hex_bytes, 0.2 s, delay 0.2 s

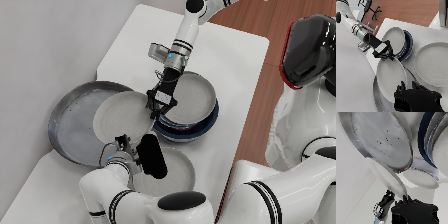R -35 791 459, -36 41 -84, 83 54 -9, 4. L -103 795 373, 0 75 66, 29 63 -72, 26. Camera 1023, 0 86 52, 100 0 0

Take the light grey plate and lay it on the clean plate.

800800800800800800FFF7FC7FE80880880D809FFF
